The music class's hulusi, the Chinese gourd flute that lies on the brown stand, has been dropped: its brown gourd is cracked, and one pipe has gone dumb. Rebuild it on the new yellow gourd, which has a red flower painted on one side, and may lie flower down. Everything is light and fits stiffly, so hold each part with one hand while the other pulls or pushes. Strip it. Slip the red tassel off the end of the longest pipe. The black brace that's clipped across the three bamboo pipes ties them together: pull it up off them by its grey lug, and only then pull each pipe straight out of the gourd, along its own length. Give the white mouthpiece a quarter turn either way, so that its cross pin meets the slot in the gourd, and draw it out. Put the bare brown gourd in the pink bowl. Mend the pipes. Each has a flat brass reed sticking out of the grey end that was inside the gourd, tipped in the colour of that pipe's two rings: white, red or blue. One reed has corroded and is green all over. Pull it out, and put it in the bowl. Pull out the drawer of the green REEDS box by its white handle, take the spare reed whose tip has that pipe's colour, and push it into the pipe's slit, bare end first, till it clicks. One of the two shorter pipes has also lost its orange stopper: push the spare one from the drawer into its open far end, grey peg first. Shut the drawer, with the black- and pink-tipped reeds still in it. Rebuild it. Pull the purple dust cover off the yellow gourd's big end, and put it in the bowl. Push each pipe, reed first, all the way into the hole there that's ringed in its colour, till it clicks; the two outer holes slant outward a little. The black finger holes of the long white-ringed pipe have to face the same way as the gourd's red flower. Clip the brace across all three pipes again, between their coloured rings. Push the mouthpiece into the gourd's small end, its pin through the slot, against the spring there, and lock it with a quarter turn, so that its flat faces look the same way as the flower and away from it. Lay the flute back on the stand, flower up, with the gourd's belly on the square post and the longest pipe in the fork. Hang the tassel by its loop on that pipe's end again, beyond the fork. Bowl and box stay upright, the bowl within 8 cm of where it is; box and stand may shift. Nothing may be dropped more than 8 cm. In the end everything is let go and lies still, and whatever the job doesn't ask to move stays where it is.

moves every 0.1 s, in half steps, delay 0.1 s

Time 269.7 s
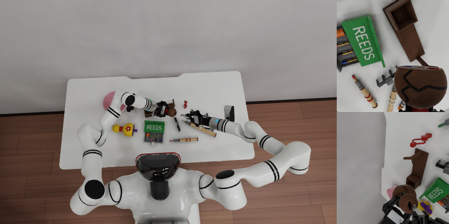C573 R521765330423553536519573434011e608685267 L495781342554584508527474592030e418717293

L444504523519488508490
L427508527521488510490
L433504524521488510490
L431504526521486510490
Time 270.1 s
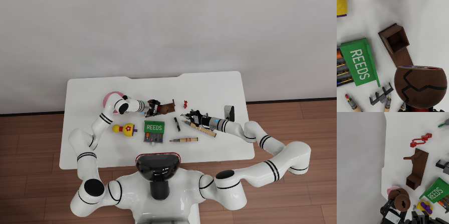C573 R521765330423553536519573434011e608685267 L483782347547585523521463590030e409719288

L434504522519488510490
L431504524519488510490
L433504524521488508490
L433506524521486508490
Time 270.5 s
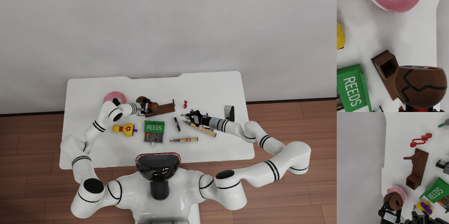C573 R521765330423553536519573434011e608685267 L469783352538583540516451586030e401722281

L431506524519486510490
L433504524519488510490
L433504524519488510490
L434506522519486508490
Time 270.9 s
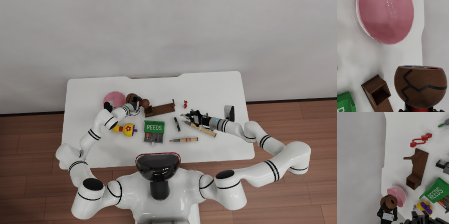C573 R521765330423553536519573434011e608685267 L454784358527579555511440579030e396726272

L434504522519486508490
L436506520519488508490
L436506522519488508490
L436508522519486510490
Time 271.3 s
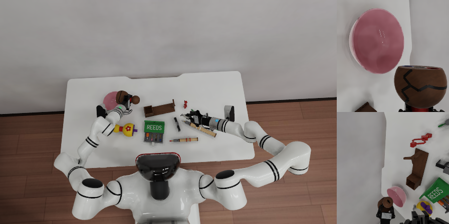C573 R521765330423553536519573434011e608685267 L440785363516571569509430571030e394731263

L434506522519486510490
L434506522519486508490
L436506522517486508490
L446506517516488505490
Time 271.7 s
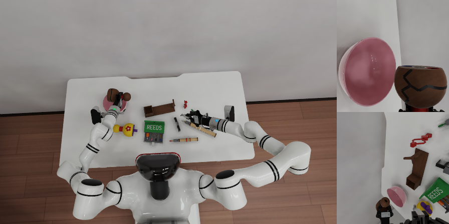C573 R521765330423553536519573434011e608685267 L426786368504561579508421560029e397736255

L458504514512490503490
L465506511510492503490
L471502511508494503490
L475504508506496503490
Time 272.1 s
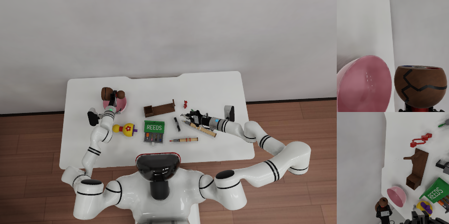C573 R521765330423553536519573434011e608685267 L418786371497554584507416554029e400739251

L481500508506496503490
L484502504504496502490
L486502505504496502490
L484502504504496500490
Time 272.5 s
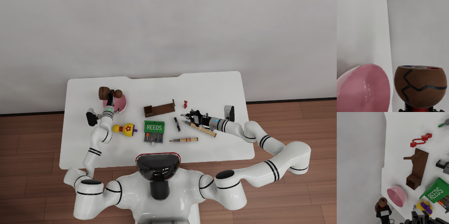C573 R521765330423553536519573434011e608685267 L414787372494551586507414551030e402741250

L486502505504498500490
L487502505504498502490
L494502501498520538490
L500500500493542576490
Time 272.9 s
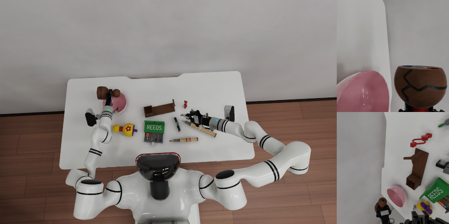C573 R521765330423553536519573434011e608685267 L411787373492549587514414549030e402741250

L498498502492550590490
L500498502492550590490
L500498502492548590490
L500500500492548590490
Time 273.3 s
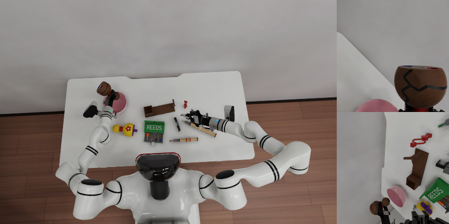C573 R521765330423553536519573434011e608685267 L411787373492549587577447537030e394734255

L500500500492550590490
L498498502492550588490
L498496502492550588490
L498498502492550590490
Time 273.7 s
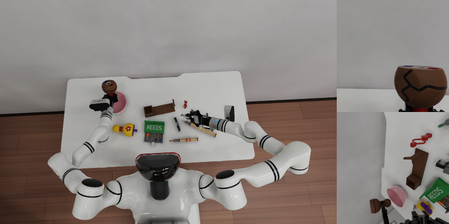C573 R521765330423553536519573434011e608685267 L411787373492549587599511503029e388725262

L500498502492550590490e492462537
L500496502494550590490e497464536
L498498500494548586490
L500496502492548588490
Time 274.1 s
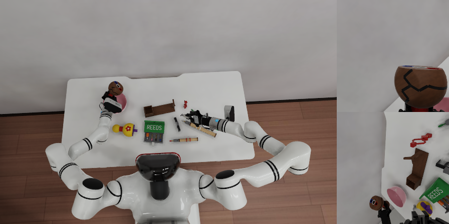C573 R521765330423553536519573434011e608685267 L411787373492548587565569468029e386716270

L500496504492548590490
L500496504492548588490e508478523
L498496502492548588490e505486513
L496498500492546584490
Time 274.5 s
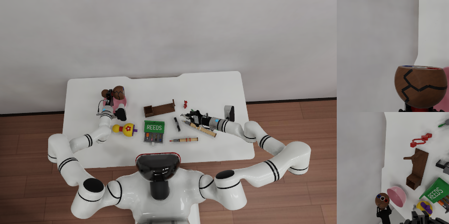C573 R521765330423553536519573434011e608685267 L411787373491549587493587451029e388709278

L500496502492548586490
L498496502494550588490
L500496502494550588490e507494511
L496498502492548588490e502504500
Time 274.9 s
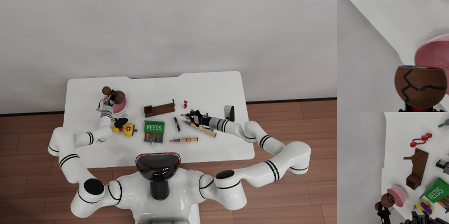C573 R521765330423553536519573434011e608685267 L412787373492548587425555463029e391704283

L498498502492544584490
L500498502494546584490
L502498502498526548490
L498500500499504508490
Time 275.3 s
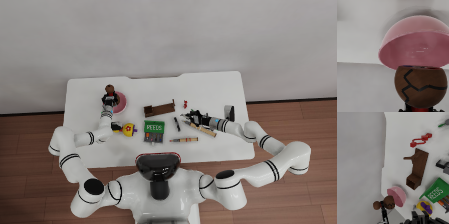C573 R521765330423553536519573434011e608685267 L411787373492548587400499491030e391704284

hold
hold
hold
hold
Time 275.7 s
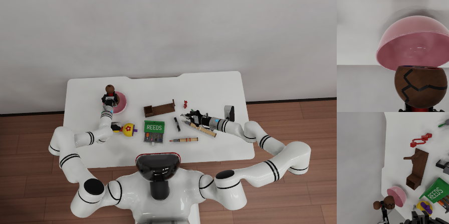C573 R521765330423553536519573434011e608685267 L411787373492548587400497492030e391705284

L498518500
L500536498
L502548496
L502548496e505558470
L500544496e503558464
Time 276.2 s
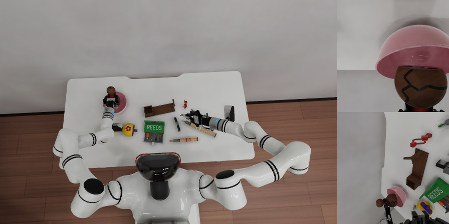C573 R521765330423553536519573434011e608685267 L412794373492548587400497493030e393710282

L496538496
L498528500
L500516500
L500512500e500530474
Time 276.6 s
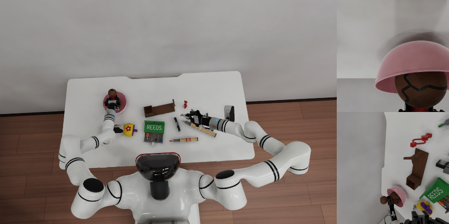C573 R521765330423553536519573434011e608685267 L411801372492548587400497493030e394718278

L502514500e501536468
L496518498
L498516500
L500514500
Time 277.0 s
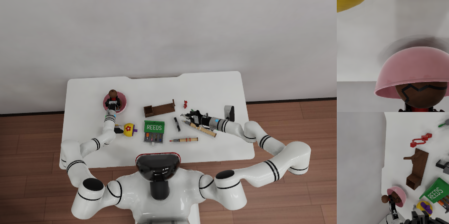C573 R521765330423553536519573434011e608685267 L412803372492548587400497493030e394723274

L502516498e508526481
L500510498e506522480
L496506498
L498502500500498502532
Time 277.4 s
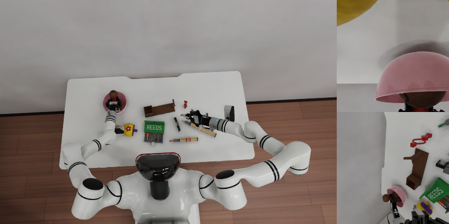C573 R521765330423553536519573434011e608685267 L412805372492548587400497493030e396726272

L500502498500498502532
L500502500500500500527
L502500500500500500508
hold
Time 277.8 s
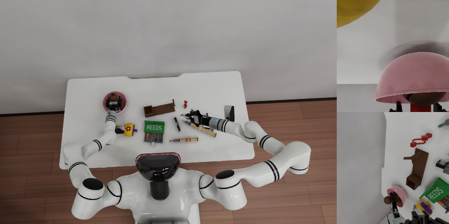C573 R521765330423553536519573434011e608685267 L412805372491548587400496492060e396726272

hold
hold
hold
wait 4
L502490482
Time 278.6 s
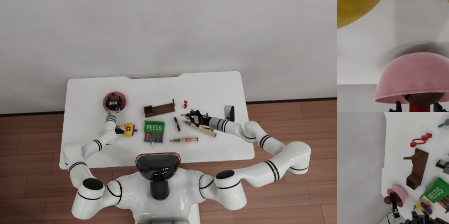C573 R521765330423553536519573434011e608685267 L412805372491548587400496492060e395726271

L503480464
L499478452
L499476448
L501476450e468496457
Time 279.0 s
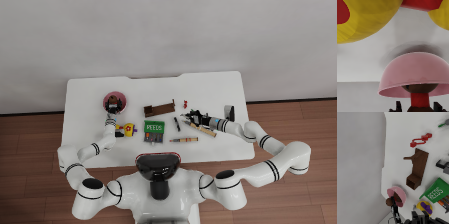C573 R521765330423553536519573434011e608685267 L413801365491548587400496492060e391725268

L501478452e472498455
L498476456
L498476458
L498486474504480462500
